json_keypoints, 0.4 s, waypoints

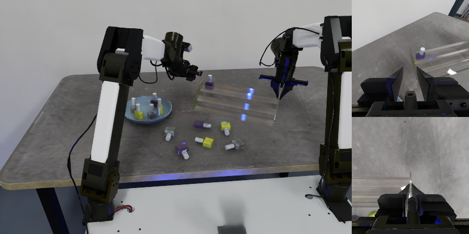R 417 -314 79, 17 -8 -98, -46 -89 0, 4. L 517 16 134, 58 -50 -65, -66 -75 -1, 33. Camera -478 156 581, 84 -7 -53, -9 -100 -1
{"right": {"points": [396.4, -304.1, 197.3, 422.3, -303.6, 79.5, 411.4, -324.8, 79.5]}, "left": {"points": [447.9, 75.7, 211.3, 499.5, -4.1, 133.3, 534.9, 36.1, 134.0]}}

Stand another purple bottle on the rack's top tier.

{"right": {"points": [396.4, -304.1, 197.5, 421.4, -305.3, 79.7, 412.3, -323.1, 79.6]}, "left": {"points": [432.2, 242.3, 180.2, 469.8, 155.3, 101.8, 511.2, 189.4, 102.2]}}
